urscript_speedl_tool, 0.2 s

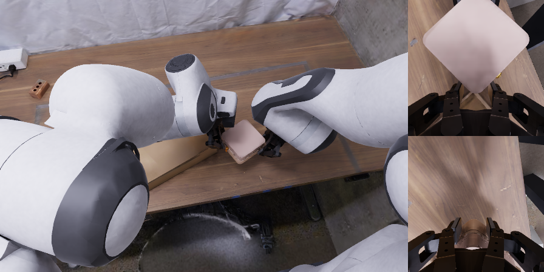R 181 795 419, -32 94 6, -17 0 -98, 37. L 52 791 440, 32 95 -5, -16 0 -99, 37. Camera 897, 0 87 49, 100 0 0

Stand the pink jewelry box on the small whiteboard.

speedl(in_tool([-0.135, 0.048, 0.034, -0.01, 0.00, -0.02]), a=5) # right
rq_move(144) # right
speedl(in_tool([-0.122, 0.051, -0.058, 0.02, 0.00, -0.03]), a=5) # left
rq_move(144) # left
